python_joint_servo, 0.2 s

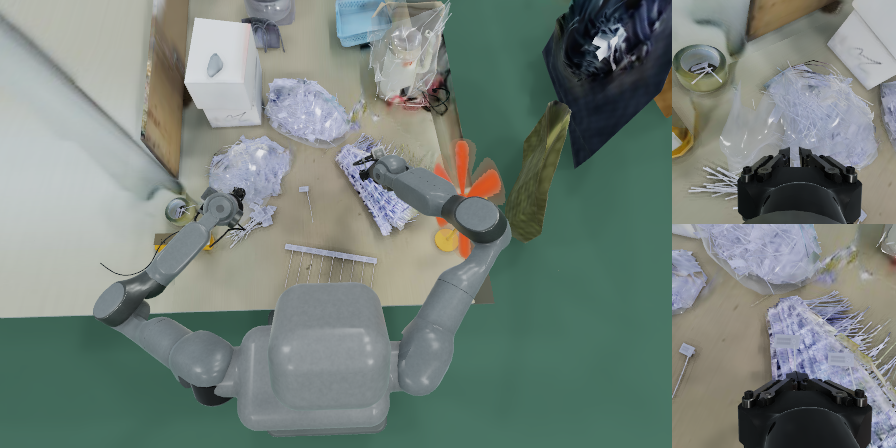R joints 40 55 -102 76 122 -28 12, 685 -175 109, 45 19 -87, 38 -93 -1, 1. L joints 10 -34 27 -104 -133 -6 -75, 575 287 157, 54 12 -83, 70 -61 37, 15. Camera 9 -39 1346, 36 -2 -93, -3 -100 1
right.servo_j([0.706, 0.960, -1.781, 1.327, 2.138, -0.497, 0.201])
right.gripper.move(0.001)
left.servo_j([0.168, -0.600, 0.474, -1.808, -2.323, -0.098, -1.312])
left.gripper.move(0.015)

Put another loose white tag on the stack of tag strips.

right.servo_j([0.712, 0.953, -1.832, 1.261, 2.087, -0.498, 0.096])
right.gripper.move(0.000)
left.servo_j([0.172, -0.656, 0.530, -1.848, -2.221, -0.115, -1.316])
left.gripper.move(0.016)
